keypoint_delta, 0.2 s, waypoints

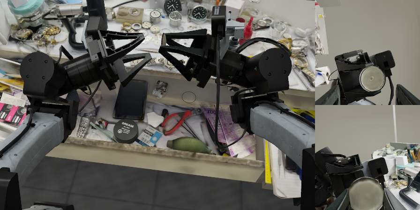R 24 417 426, -95 -25 21, 18 11 98, 35. L -29 430 428, 93 -22 30, -18 -97 -14, 59. Camera 779, 1 82 57, 100 -1 0

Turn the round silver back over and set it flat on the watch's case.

R515489497493562527501569513 L485509495511507491494530514
